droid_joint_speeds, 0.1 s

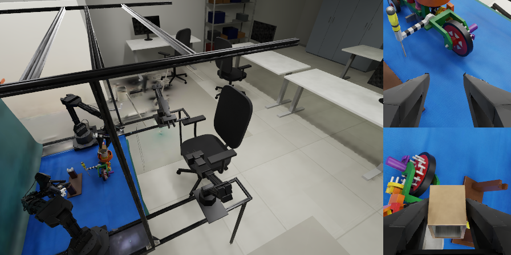R joints 45 1 19 -55 63 39, -171 -81 231, 35 69 -63, 75 20 63, 31. L joints 42 -12 39 -67 69 114, 54 136 231, -63 -63 -45, -71 70 0, 31. Camera -346 1033 1182, -32 -70 -63, -91 42 0

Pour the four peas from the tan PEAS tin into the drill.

[0.12, -0.02, 0.28, -0.48, 0.00, 0.62, 1.00, 0.00, 0.00, 0.00, 0.00, 0.00, 0.00, 0.52]
